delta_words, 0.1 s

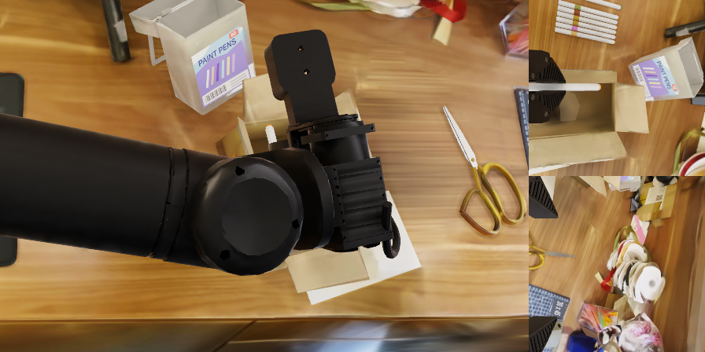R 628 593 292, -34 59 73, 89 -3 45, 108. L 191 670 274, 4 94 33, 97 -12 23, 9. Camera 863, 23 90 36, 97 -25 0

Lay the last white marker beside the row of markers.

L left 33 down 6 near 14 cw 1 tipleft 1 close 9
